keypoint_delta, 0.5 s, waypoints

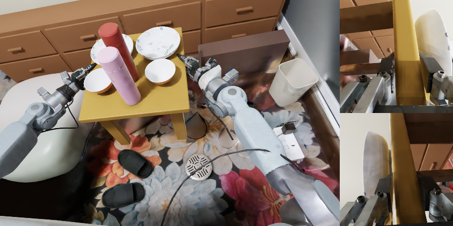R -38 592 607, -58 9 81, 10 99 -3, 29. L -393 597 612, 59 3 81, 11 -99 -4, 28. Camera 1052, -11 85 51, 99 13 0

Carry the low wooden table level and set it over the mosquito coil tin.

R611477334521515511514457514 L617474376514512487522457487
